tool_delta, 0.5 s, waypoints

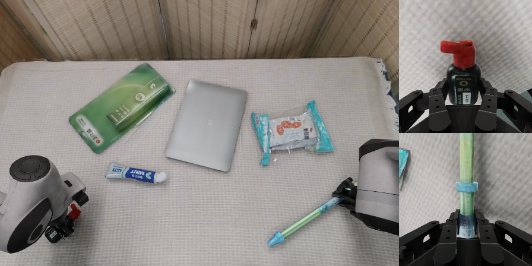R 380 828 159, -19 94 28, 48 33 -81, 19. L -423 824 82, -24 94 -24, 75 2 -66, 45. Camera 863, -3 91 41, 100 3 0

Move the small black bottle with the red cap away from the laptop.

R509503508497502499521 L508496511497499500518
